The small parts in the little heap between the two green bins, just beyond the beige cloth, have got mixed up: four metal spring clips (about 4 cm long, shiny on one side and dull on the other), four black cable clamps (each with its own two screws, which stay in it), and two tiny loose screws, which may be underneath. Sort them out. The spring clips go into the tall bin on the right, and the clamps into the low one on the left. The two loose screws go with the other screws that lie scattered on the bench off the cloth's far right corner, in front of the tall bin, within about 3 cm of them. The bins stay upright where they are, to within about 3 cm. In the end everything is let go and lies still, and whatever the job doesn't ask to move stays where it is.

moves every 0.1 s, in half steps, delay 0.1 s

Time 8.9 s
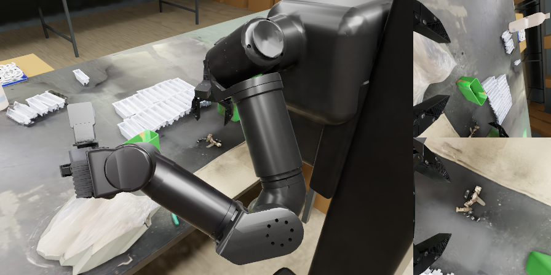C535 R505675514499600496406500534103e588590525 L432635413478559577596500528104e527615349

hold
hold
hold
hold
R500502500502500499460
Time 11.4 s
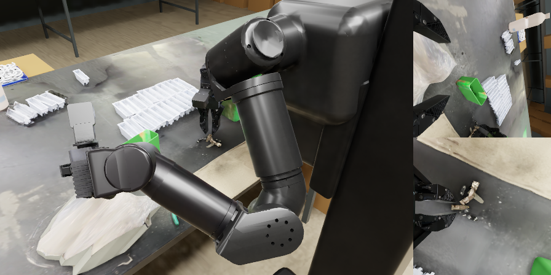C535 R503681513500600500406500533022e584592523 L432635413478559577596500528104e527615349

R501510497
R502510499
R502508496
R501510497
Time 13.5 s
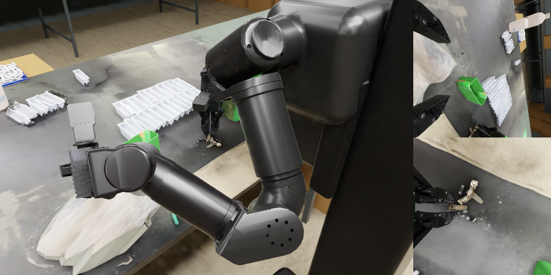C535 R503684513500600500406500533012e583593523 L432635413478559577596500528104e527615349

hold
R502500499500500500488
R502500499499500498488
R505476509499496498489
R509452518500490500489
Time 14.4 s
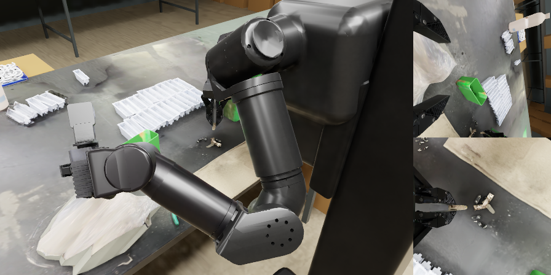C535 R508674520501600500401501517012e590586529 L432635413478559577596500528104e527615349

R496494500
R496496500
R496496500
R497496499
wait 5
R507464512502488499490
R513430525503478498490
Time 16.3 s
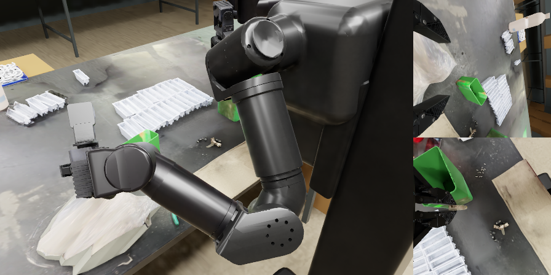C535 R517635536503600508404505472012e599563536 L432635413478559577596500528104e527615349

R543446584508476498490
R538450575506478499490
R522474545503490498490
R506492518
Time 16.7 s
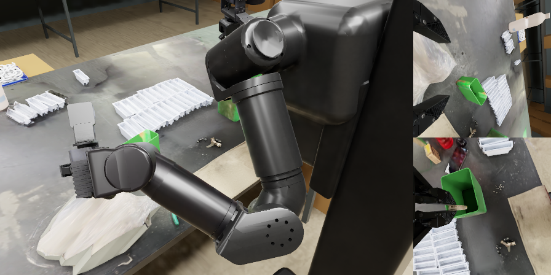C535 R524625550503599513410508456012e603555537 L432635413478559577596500528104e527615349

hold
hold
hold
R504512502
R506524506
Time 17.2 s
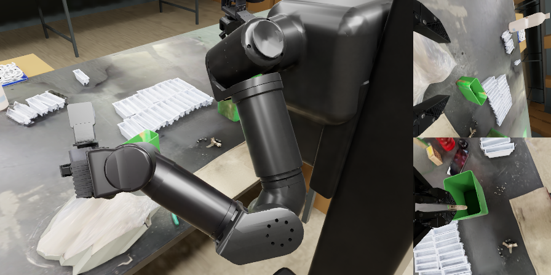C535 R525624551503599513410508456012e603554537 L432635413478559577596500528104e527615349

R509532507
R510534506
R510534506e504498500
R510534506e503496501
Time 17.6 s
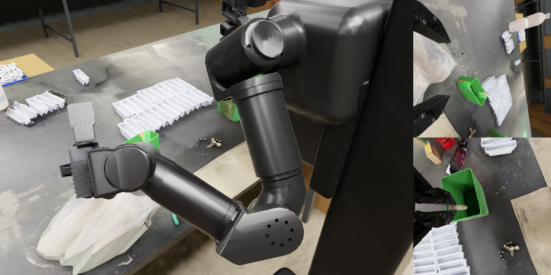C535 R525630552502599513410508456012e604556537 L432635413478559577596500528104e527615349

R512528512
R510528508
R509524504
R509526504
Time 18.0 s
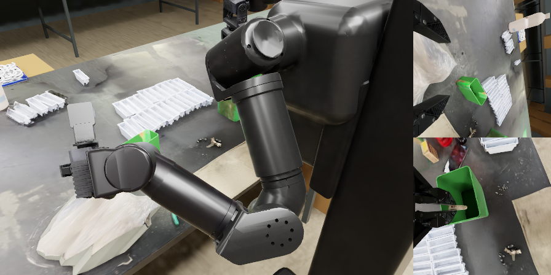C535 R527635553503599514410508456012e604556537 L432635413478559577596500528104e527615349

R509528507
R510532506
R510534506
R510534506
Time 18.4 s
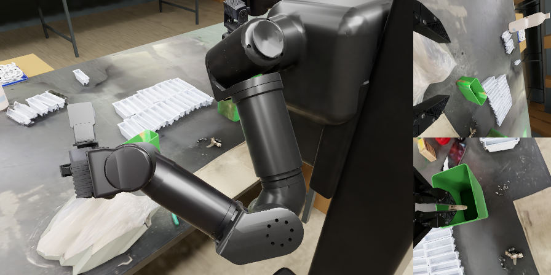C535 R527640554502599514410508456012e604558537 L432635413478559577596500528104e527615349

R512534504
R512532504
R510534506
R509524504
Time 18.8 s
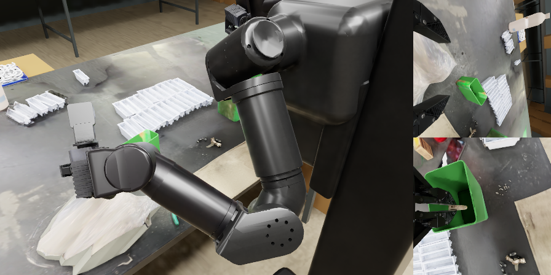C535 R529646556502599514410508456012e604560537 L432635413478559577596500528104e527615349

R508524502
R508528505
R510534506
R509534504
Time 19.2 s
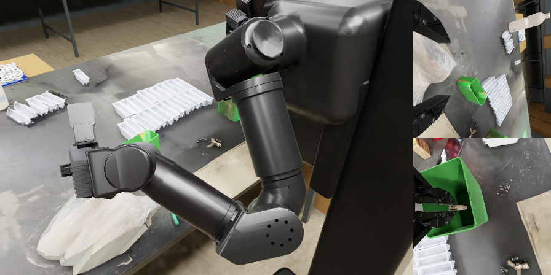C535 R530650557502599514410508457012e604562537 L432635413478559577596500528104e527615349

R508534502
R508534502
R509532504
R509532504
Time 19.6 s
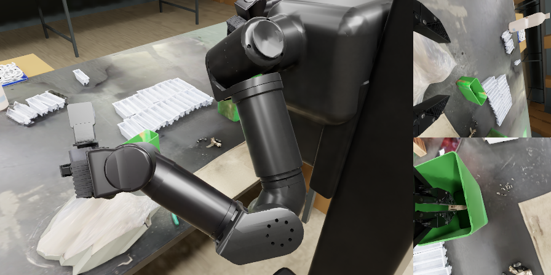C535 R531656558502599514410508457012e604564537 L432635413478559577596500528104e527615349

R508524502
R507526500
R508530502
R511534503
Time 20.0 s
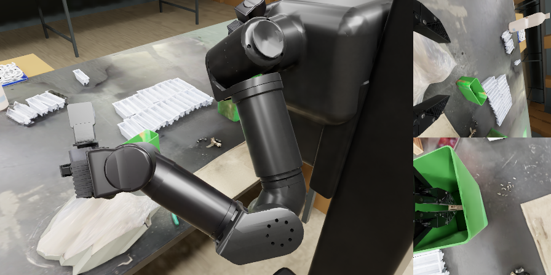C535 R532661559502599514410508457012e603566536 L432635413478559577596500528104e527615349

R509532504
R509532504
R509534504
R511534503
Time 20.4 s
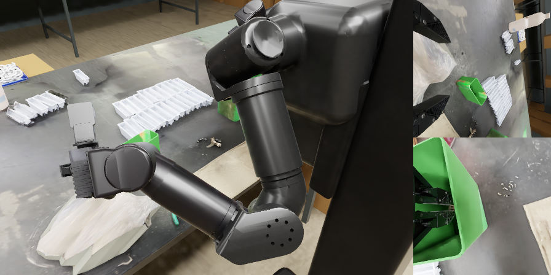C535 R533667560502599514410508457012e603568536 L432635413478559577596500528104e527615349

R511532503
R507524500
R507524500
R507530503
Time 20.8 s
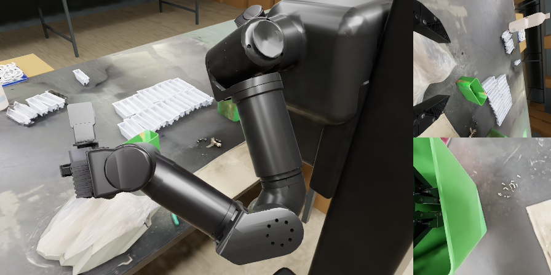C535 R535672561503599514410508457012e602570536 L432635413478559577596500528104e527615349

R512534504
R511534503
R507524500
R505510497500500500514
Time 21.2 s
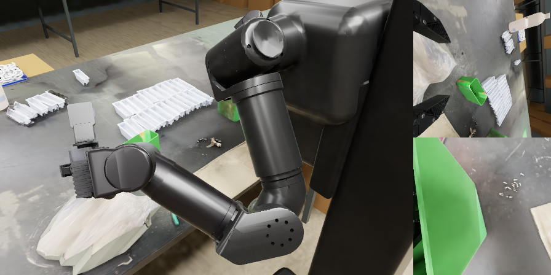C535 R536677562503599514410508457012e601572535 L432635413478559577596500528104e527615349

R503502498500500500512
R502500499500500500510
R503498501
R496460493
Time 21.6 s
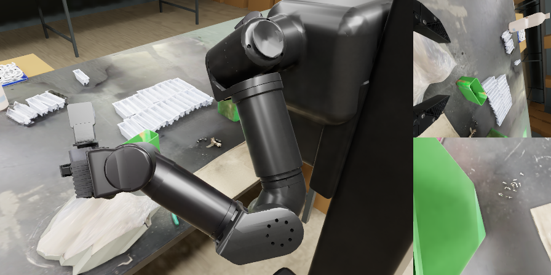C535 R536677562503599514410508456022e601571535 L432635413478559577596500528104e527615349

R487420487
R476396487
R477392488
R478390487
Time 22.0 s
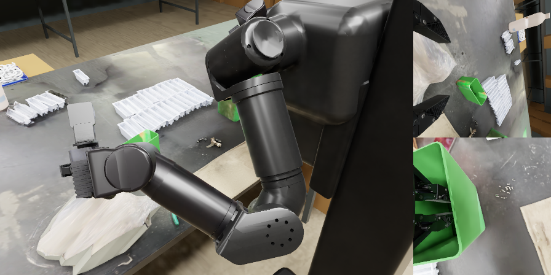C535 R534662559504599513410509457022e604566536 L432635413478559577596500528104e527615349

R478390487
R476394479501500502509
R475396473501500502509
R469414448502500503506
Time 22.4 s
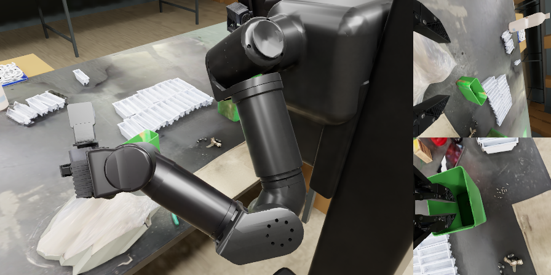C535 R531641554504599513410509457026e606558537 L432635413478559577596500528104e527615349

R467432429
R469444416
R468444419
R480466451
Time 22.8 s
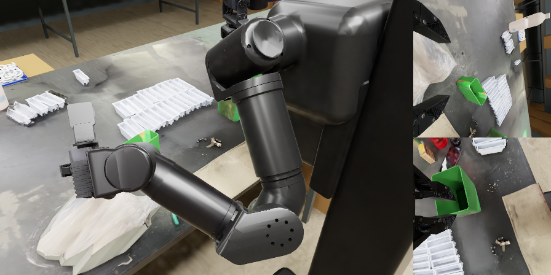C535 R525627540503599513410509458030e605554537 L432635413478559577596500528104e527615349

R492488486e493482500
Re497486499
hold
hold
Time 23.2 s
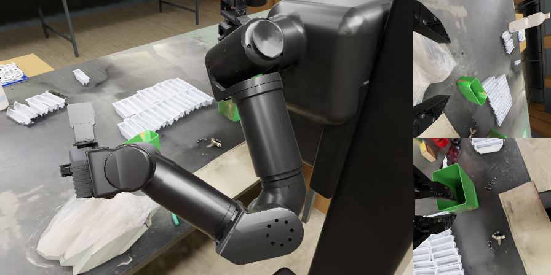C535 R523624536503599514410508457030e604551537 L432635413478559577596500528104e527615349

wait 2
R491526489499496498500e486512499
R468588461496482498500e454548497
R449660414491468496500e423592488
R446708358485460495500e405628470
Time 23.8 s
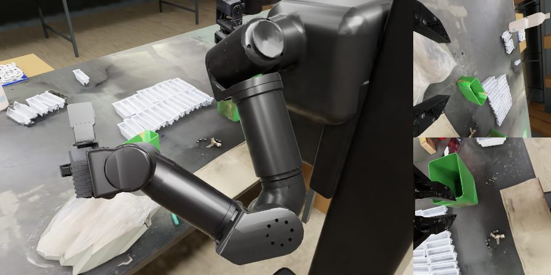C535 R518635532501599514414508449030e598557536 L432635413478559577596500528104e527615349

R458714320479456496500e410642451
R476680316477462497500e431628443
R493614367483476499500e459586455
R500548437490490499500e485538479
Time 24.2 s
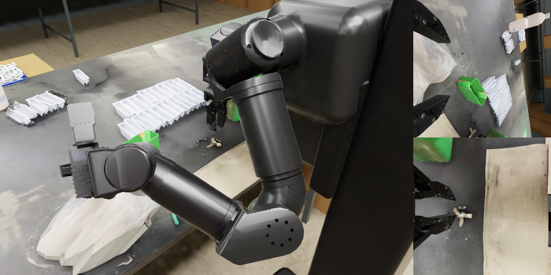C535 R509672501500600503431502427030e583580529 L432635413478559577596500528104e527615349

R502510487
hold
hold
hold
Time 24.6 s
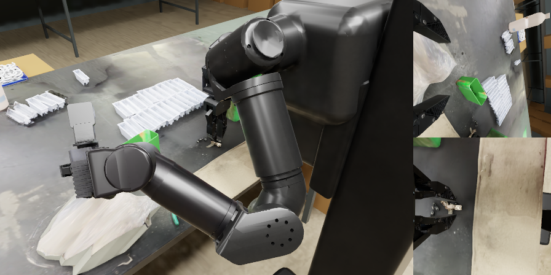C535 R509676496500600500433500426030e581585526 L432635413478559577596500528104e527615349

R507510496500500500492
R514520492500500500492
R517522490500500500493
R511522496
R505524497
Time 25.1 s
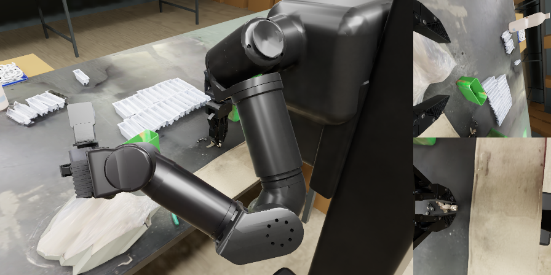C535 R511679495499600500433500426023e582586526 L432635413478559577596500528104e527615349

R503516501501500497488
R503508498499500498488
R501502502500500500491
hold
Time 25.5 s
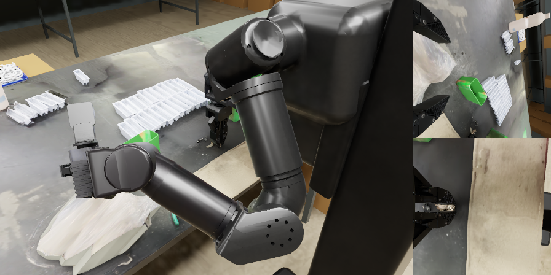C535 R511681495500600500433500426013e582587525 L432635413478559577596500528104e527615349

hold
hold
hold
R503500501500500500488
R503500501500500500488
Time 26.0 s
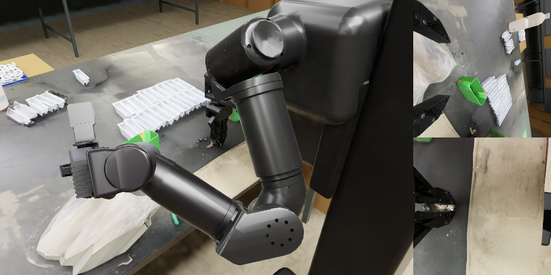C535 R511681495500600500433500426012e582587526 L432635413478559577596500528104e527615349

R500476512500502500489
R499450522500504500489
R490434557501508502489
R489434583501514502490
